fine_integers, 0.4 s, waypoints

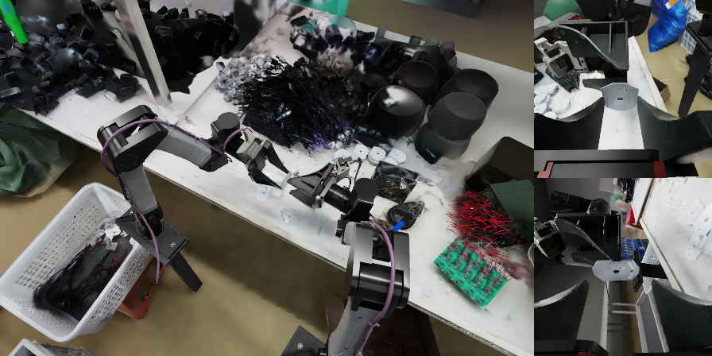R 303 8 167, 0 100 -2, 21 -1 -98, 87. L 298 45 177, 0 -100 0, -97 0 -24, 44. Camera -92 -187 908, 43 31 -85, 59 -81 0
30264,850,16653,-15790,-1720,-1669,8654,29774,4479,17709,10891,-13867,13857,4415

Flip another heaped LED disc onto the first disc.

30730,2337,17398,-15697,-1856,-1927,8700,29764,4476,17708,10900,-13855,13844,3332
